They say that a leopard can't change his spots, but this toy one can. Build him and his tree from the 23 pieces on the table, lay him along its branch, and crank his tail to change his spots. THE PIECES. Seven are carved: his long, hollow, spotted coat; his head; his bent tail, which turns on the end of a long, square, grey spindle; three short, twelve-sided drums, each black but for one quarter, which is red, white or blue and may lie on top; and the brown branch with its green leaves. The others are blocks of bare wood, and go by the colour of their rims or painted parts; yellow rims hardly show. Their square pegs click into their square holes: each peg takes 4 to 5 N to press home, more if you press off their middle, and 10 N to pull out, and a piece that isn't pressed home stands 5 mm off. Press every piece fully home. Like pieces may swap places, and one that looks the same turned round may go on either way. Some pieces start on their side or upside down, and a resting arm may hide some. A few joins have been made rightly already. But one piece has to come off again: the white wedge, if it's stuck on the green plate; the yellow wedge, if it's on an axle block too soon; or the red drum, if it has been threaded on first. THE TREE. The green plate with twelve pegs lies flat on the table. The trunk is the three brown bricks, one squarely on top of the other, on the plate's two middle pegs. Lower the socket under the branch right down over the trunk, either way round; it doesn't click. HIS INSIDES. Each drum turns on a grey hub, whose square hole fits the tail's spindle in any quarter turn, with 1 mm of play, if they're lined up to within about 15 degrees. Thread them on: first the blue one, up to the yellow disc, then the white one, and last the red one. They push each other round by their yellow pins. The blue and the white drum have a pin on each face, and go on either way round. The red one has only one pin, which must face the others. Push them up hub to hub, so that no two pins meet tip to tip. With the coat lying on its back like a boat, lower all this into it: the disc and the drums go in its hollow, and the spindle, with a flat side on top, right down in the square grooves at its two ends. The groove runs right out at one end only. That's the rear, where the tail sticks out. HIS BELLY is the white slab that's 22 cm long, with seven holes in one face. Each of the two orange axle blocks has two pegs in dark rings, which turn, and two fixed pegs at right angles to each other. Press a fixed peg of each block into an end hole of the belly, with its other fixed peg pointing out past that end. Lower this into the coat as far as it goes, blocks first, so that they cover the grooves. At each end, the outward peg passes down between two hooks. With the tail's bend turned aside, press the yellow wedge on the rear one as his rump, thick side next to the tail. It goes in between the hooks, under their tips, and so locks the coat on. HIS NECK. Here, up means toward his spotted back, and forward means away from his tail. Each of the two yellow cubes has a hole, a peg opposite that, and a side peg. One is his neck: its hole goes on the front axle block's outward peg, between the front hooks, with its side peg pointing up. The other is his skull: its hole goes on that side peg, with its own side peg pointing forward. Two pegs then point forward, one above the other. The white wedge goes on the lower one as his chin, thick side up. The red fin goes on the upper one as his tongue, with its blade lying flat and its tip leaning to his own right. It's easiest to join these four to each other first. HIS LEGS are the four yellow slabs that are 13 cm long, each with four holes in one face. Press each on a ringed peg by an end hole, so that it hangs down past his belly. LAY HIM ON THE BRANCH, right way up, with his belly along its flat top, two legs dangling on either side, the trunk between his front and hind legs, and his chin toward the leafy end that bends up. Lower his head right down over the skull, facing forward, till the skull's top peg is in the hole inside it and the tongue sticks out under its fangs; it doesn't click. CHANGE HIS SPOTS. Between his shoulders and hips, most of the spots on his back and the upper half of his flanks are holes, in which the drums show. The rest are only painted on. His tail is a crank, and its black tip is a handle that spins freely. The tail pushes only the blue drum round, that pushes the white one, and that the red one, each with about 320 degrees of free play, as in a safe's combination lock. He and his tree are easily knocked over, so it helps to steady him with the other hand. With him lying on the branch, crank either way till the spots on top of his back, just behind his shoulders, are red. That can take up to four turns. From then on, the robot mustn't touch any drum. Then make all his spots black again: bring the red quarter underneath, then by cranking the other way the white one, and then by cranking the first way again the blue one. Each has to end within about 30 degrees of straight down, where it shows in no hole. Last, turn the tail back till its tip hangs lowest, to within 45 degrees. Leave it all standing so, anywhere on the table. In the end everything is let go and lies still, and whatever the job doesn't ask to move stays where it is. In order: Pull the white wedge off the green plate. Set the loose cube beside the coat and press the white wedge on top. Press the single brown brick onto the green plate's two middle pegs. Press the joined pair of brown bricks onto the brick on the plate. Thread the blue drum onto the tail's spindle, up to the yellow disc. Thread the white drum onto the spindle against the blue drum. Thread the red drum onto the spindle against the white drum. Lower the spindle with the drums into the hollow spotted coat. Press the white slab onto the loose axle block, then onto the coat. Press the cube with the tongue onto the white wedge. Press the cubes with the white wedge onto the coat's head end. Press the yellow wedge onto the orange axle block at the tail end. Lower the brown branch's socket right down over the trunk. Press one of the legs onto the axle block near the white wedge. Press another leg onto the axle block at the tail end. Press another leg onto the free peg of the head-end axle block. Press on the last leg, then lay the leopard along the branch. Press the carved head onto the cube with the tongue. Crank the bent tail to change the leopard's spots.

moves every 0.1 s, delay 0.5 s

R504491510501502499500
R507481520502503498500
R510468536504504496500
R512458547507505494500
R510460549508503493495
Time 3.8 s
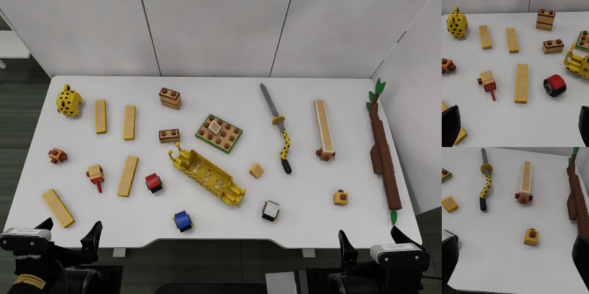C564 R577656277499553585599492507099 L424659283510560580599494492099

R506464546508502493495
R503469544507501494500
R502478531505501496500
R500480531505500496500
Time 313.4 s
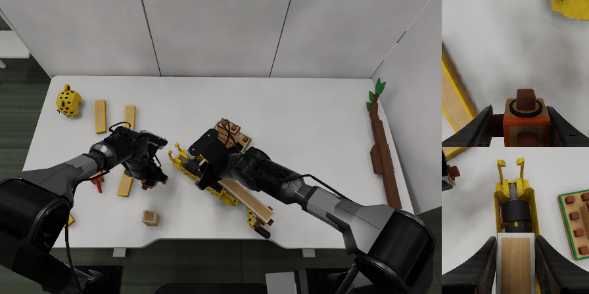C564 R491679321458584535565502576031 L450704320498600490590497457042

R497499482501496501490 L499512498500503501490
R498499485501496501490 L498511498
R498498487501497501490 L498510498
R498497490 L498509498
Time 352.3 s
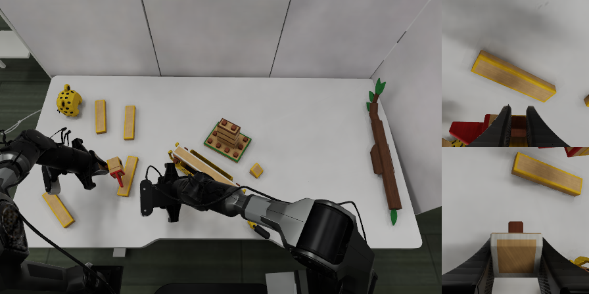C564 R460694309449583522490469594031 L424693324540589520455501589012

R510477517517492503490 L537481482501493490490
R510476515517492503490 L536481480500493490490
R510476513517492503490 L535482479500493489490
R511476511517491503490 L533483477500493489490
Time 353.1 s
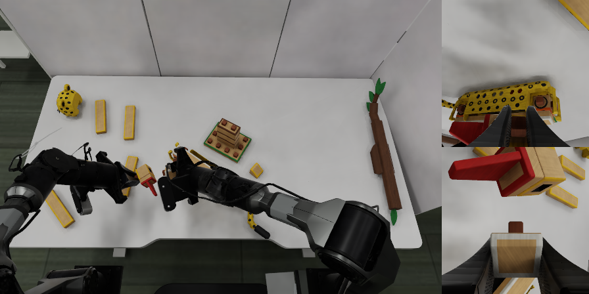C564 R469683320442571540476439576031 L449682312553581524446510584012

R513472501522486502490 L515490487499495493490
R513472497523485502490 L507494495500496496490
R513474492522484502490 L502496501501497498490
R513476490522483501490 L501496502502498498490
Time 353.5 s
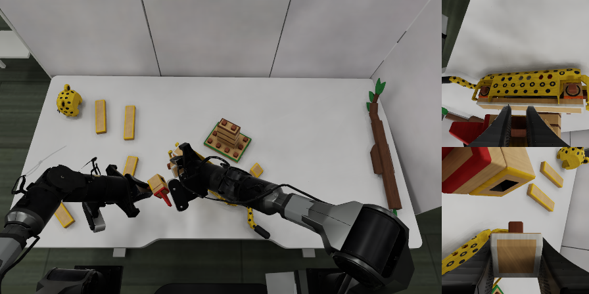C564 R472678322438565544470429563031 L458678304560576525444518581012

R513478485521483501490 L501496502502498498490
R512480483520483501490 L501496502502498498490
R508484486514488502490 L501497502
R503488487511491502490 L501497502
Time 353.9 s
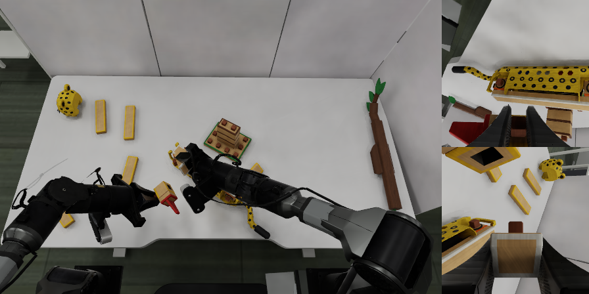C564 R477671322431554548461417539031 L464676298564572525443524579012

R500491487509492502490 L500497502
R500492487508493502490 L500496502
R499492490505495502490 L500496502
R496493492503497502490 L500496502
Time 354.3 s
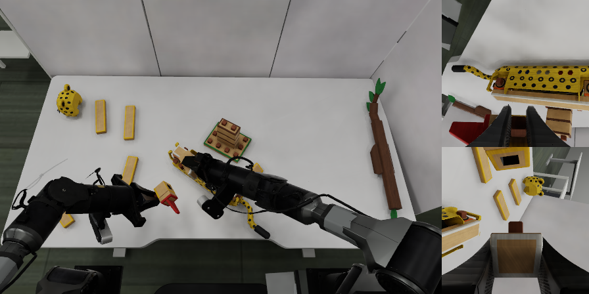C564 R481666318423546545455412513031 L464676298565572525443524578012

R494495493501499503490 L500496502
R493497493501499503490 L500497503
R493498494 L500498502
R493499495 L500499502
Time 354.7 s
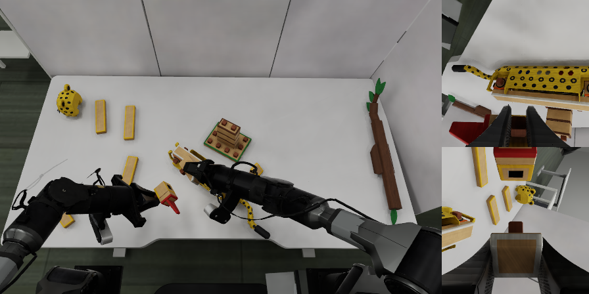C564 R482664314420542542454411501031 L464676298565572525443524578012

R494499496
R496500498 L500499502
R498500499
R498500499
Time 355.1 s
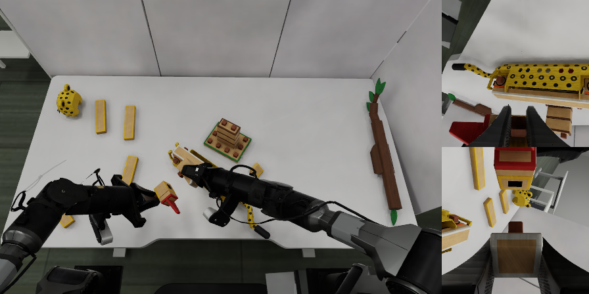C564 R481664312419541542454411499031 L464675298565571526443524578012

R498499499
R498499499
hold
hold
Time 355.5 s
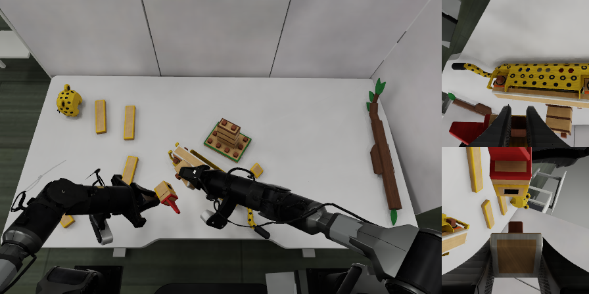C564 R480664311419541542455411499031 L464675298565571526443524578012

hold
R498503498
R497507496500502500490
R495507495
R494505495
R496503497
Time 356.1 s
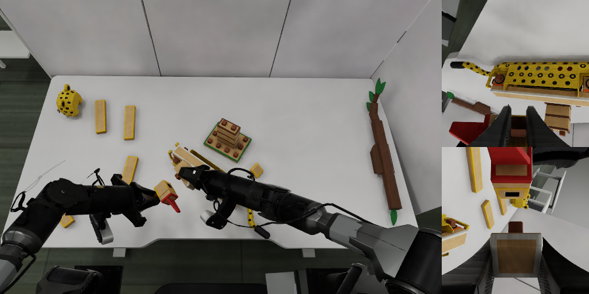C564 R479664311419540542455411499031 L464675299565571527442524578012

R496503497
R496503497
R495503497
R496503497
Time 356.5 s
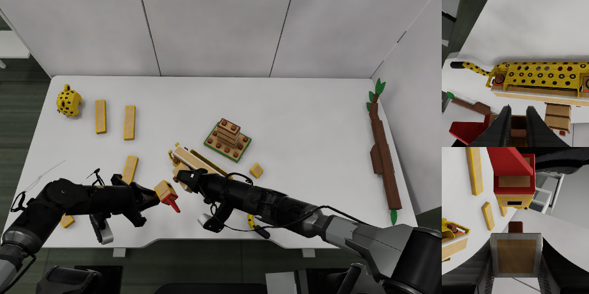C564 R478665310419540543455410499031 L464675299565571527442524578012

R497502498
R497501499
hold
hold
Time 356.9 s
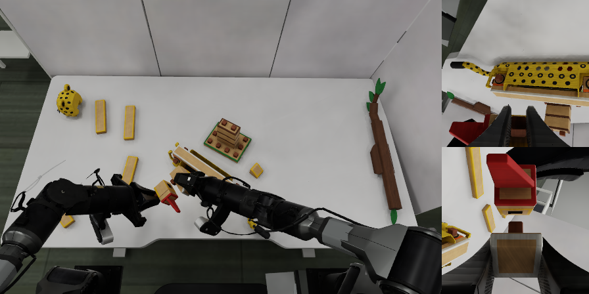C564 R476666308419540543455411500031 L464675299565571527442524578012

R499498500
R499498500
hold
R499498500
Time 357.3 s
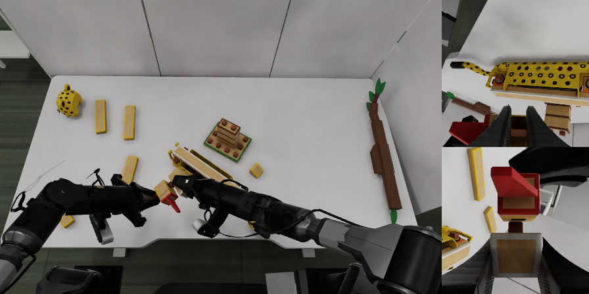C564 R476667307420541543455411500031 L464675299565571527442524578012

R499498500
hold
hold
hold
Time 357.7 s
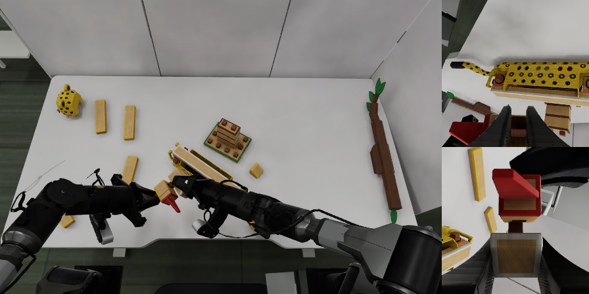C564 R475667307419541543455411500031 L464675299565571527442524578012

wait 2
R499498501
R499498501
R499498501
hold
R499499500
R499500499
R499501499
R499502499
R498502499
R498501499
R498501499
hold
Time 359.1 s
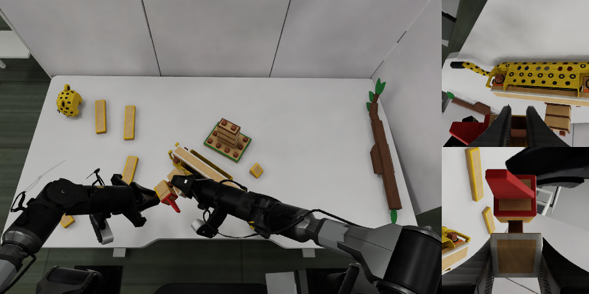C564 R475667307419540543455411499031 L464675299565571527442524578012

R499501499
R498501499
R498501499
hold
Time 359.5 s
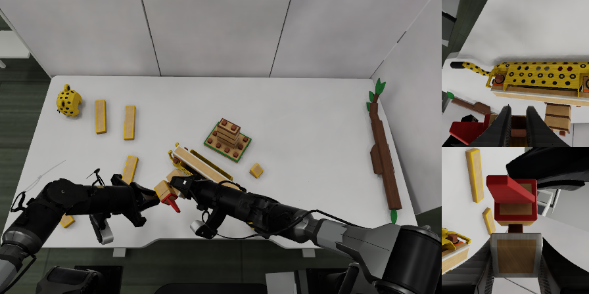C564 R474667307419540543455411500031 L464675299565571527442524578012

hold
hold
hold
R498502497500499499490 L501496503501500499490
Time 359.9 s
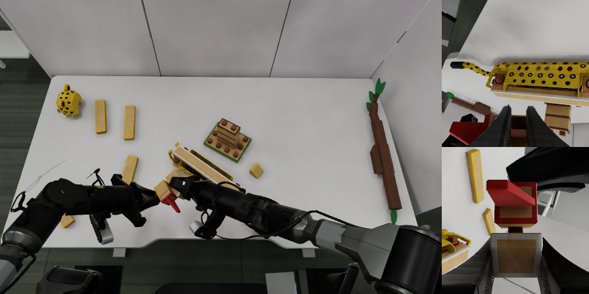C564 R474668306419541543455411500031 L464675299565571527442524578012

R496505494 L502492506502499499490
R495508491500497498490 L503490508503499498490
R494510488500496497490 L504487511504498497490
R493512485500495497490 L505485513505498497490
R493514483500495496490 L506482515506497496490
R494514483500495495490 L506481515506497496490
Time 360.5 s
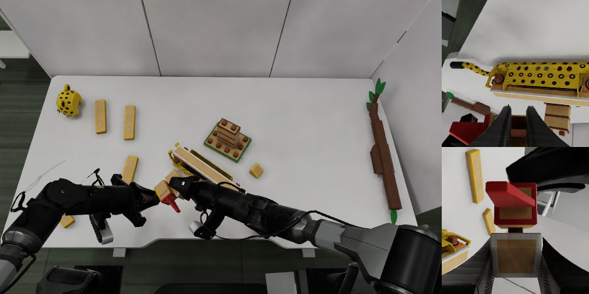C564 R474668307419540543455411500031 L464675299565571527442524578012

R493515481499494495490 L507479516506497495490
R493515481499494495490 L507479516506497495490
R494515481499494496490 L507480515506497495490
R494515481499494495490 L507480516506497495490
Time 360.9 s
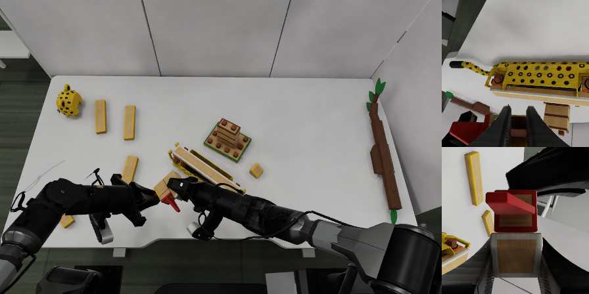C564 R473668306419540543455411499031 L464675299565571527442524578012

R494515481499494495490 L507480516506497495490
R495511486499496497490 L505485510504498497490
R497508489499497497490 L503490506502499498490
R498507491499497498490 L503493504501500498490
R498507491499497498490 L503492504
R499505493499498498490 L502495503501500499490
R499503495499499499490 L501497501500500500490
R500502497 L500499500
R501501499499500500490 L500501498498501500490
R501500499 L500502498
R502499501 L499503496498501501490
R502497503499501501490 L499505494497502502490
R502498502 L499505494497502501490
R502498501 L499504495
R502497501 L499504495
R501497501 L500504495498502501490
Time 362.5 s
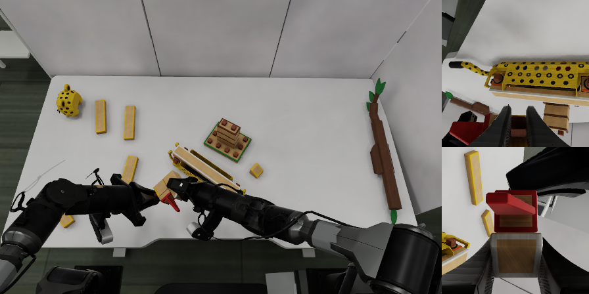C564 R473668306419540543455411499031 L464675299565571527442523578012

R501497501 L500504495498502501490
R502497501 L500504495498502501490
R501498501 L499504495
R501498501 L499504495
R501497501 L499504495
R501497501 L499504495
R501497501 L500504495
R501498501 L500504495
R502498501 L500504495
R502497501 L499504496
R501497501 L499504496
R501498501 L499504496
R502497501 L499504495
R502497501 L500504495
R501498501 L500504495
R501498501 L500504495
R502497501 L499504496
R502497501 L499504496
R501497501 L499504496
R501498501 L500504495
R502498501 L500504495
R501497501 L499504495
R501497501 L499504496
R502497501 L499504496
R502497501 L500504495
R501498501 L500504495
R501497501 L499504495
R502497501 L499504496
R501497501 L499504496
R501497501 L500504495
R505499506496504501490 L500504495
R509500511492507502490 L499504495
R514502518487512503490 L499504496
R519504525482517504490 L499504496
R525506531478521505490 L500504495
R530508536474525506490 L500504495
R536509541471528507490 L500504495498502501490
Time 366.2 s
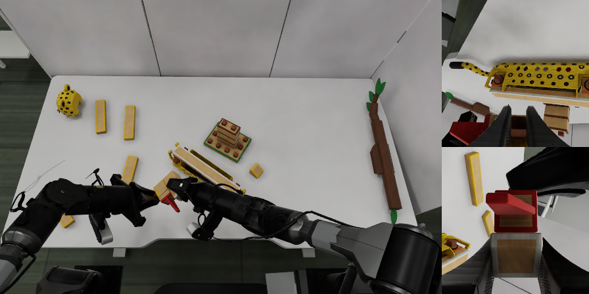C564 R472668306419540543455410500031 L464675299565571527442524578012

R532507533475525507490 L500503495
R524503522480520507490 L500502497499502501525
R522501519481518508490 L500502497499502501525
R523501518482518508490 L492493496499501501516
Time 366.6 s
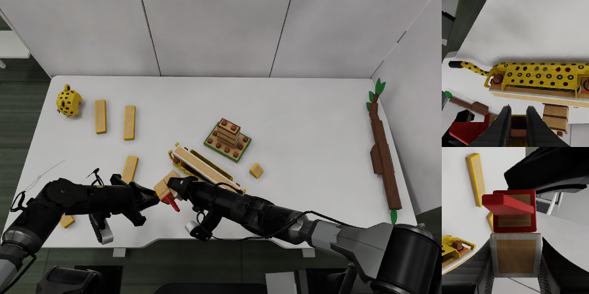C564 R474669308422543545458410512031 L464675299565571527441524577006

R523501517482518508490 L484484494498500502500
R522502516482518508490 L485482498498506505500
R522502515482518509490 L489485503499512509500
R522501514482518509490 L495493508499517511509
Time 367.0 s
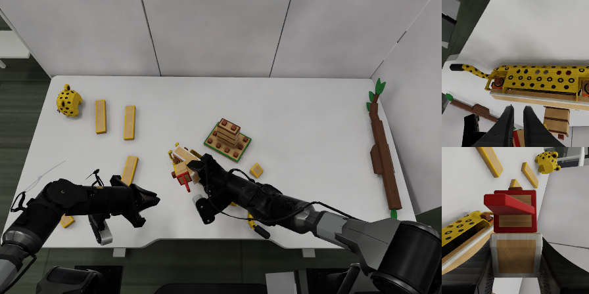C564 R484673319433551553472416546031 L463676298565572526442524578015

R522501513483518509490 L499500511499519512509
R522501512483518509490 L502504513499520513510
R522501511483518509490 L503505514500521513506
R522500510483518510490 L504505515501521513508
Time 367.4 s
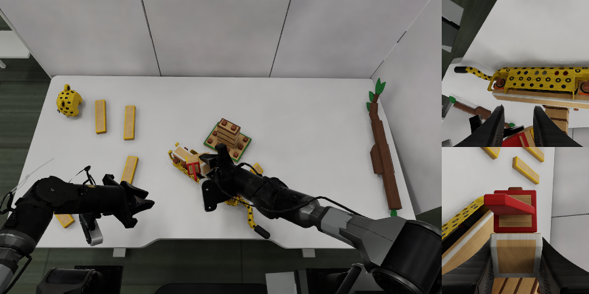C564 R491675324439557555490425565031 L460672297563574523444523580024

R521500509483518510490 L504506516501521513506
R520500508483518511490 L506508518502521513508
R520500507483518511490 L508509519502521512506
R519500506484518511490 L511511519503522512508
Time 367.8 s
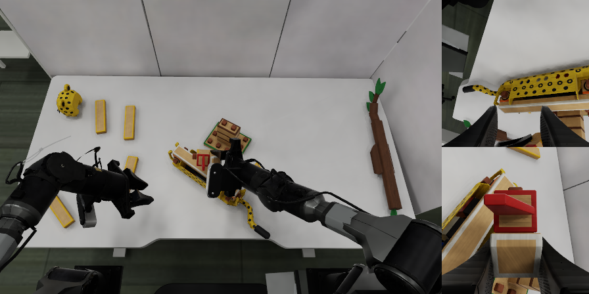C564 R497678327445562556510438578031 L459672301556582510458518589036

R519500505484518511490 L512511519503522512506
R518499504484518511490 L514512520504522513508
R518499504484518511490 L515513520504521513506
R517499503484518511490 L518514520505521512509
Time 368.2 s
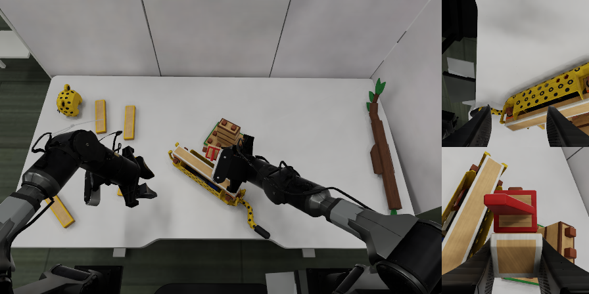C564 R502679330449566555529453583031 L460674305547588501475512596046

R517499503484517511490 L519514520505521512507
R517498502485517511490 L522515520506521512510
R516498501485517512490 L523515519506521512507
R515497500485518512490 L526516518506521512510
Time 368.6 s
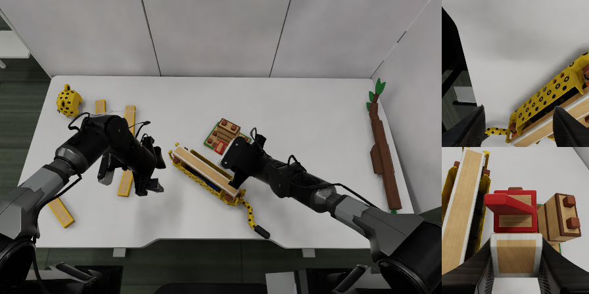C564 R508680331452570553550472582031 L464678312535594494498507600056

R514497500485518512490 L527516518507521512507
R514496500485518513490 L528516516507520511510
R513496500486516512490 L526515514507518510507
R510496499490511509490 L519510510505513507500
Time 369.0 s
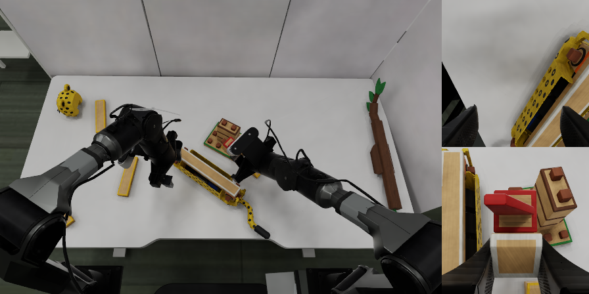C564 R513682333454573550569494572031 L472684318520598492523503597070

R509496499489511509490 L516508508504511506500
R509495498489512510490 L515506508504510505500
R508495498490510508490 L512504506503508504500
R508495498490512509490 L507502504502505503500
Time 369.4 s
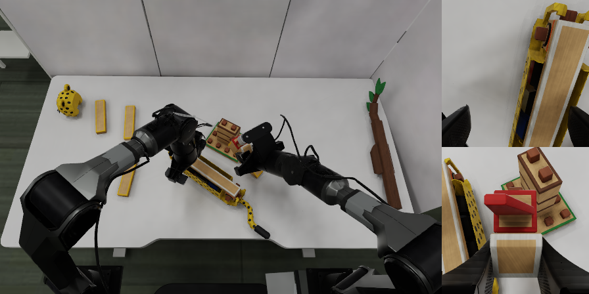C564 R517682333454575548582515555031 L481690324507600496544500590083

R508495498488513510490 L503499503501502502500
R509494498486515512490 L501498503
R509493497485516514490 L501498502
R509492497485516514490 L501498502
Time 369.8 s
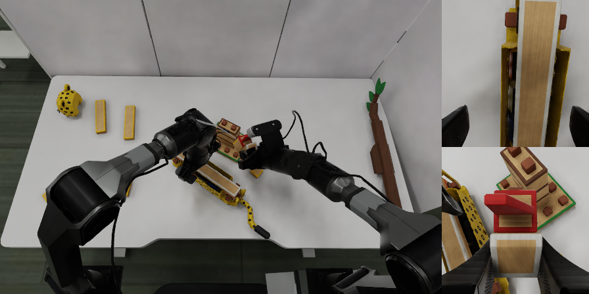C564 R519682333454576546586527544031 L486693326501600500554499584084

R508492497486516514490 L501498502
R508491497486516514490 L501498502
R507491497486515514490 L501498502
R505492497490510510490 L501499502
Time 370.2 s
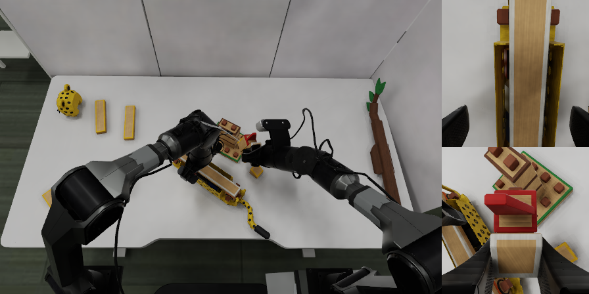C564 R521682333452577543588542523031 L487694326500600501557499582084

R502493496494505506490
R501494496498501503490
R501495497
R501495497
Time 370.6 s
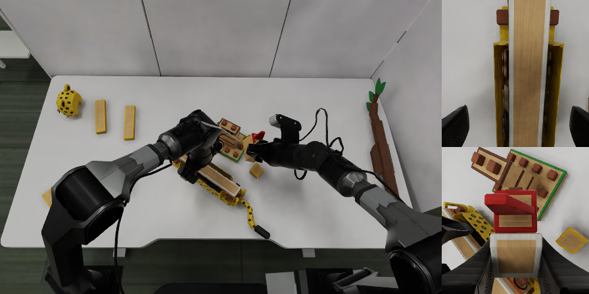C564 R524680333449576541584555502031 L487693326500600501557499582084

R501496497
R501496497
R501496497
R501496497
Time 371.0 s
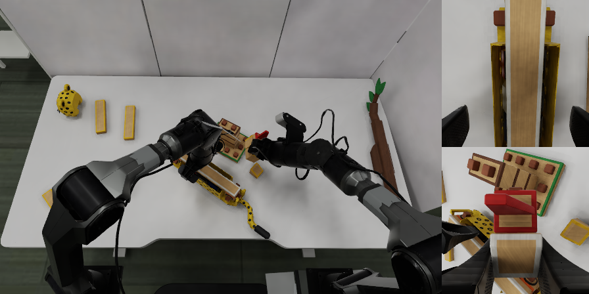C564 R524679333447575540579561490031 L488693327500600502557499582084

R501496497
R501496497
R501496497
R501498498
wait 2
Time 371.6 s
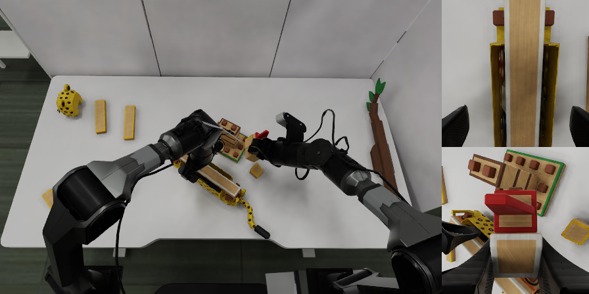C564 R524679333447575540578561489031 L488693327500600502558499582084

hold
R502498499495505504490
R504496499490510509490
R505494499487514512490
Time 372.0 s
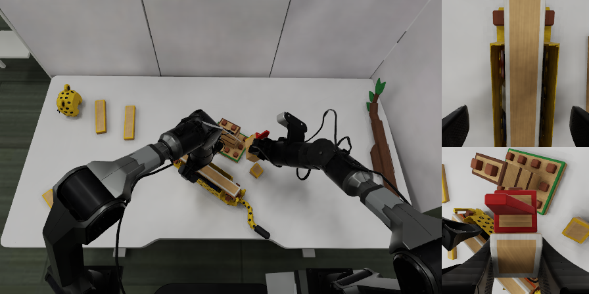C564 R524678332446574540578562490031 L488693327500600502558499582084

R504492500486516514490
R503490500486516515490
R503490500485516515490
R503489500485515515490
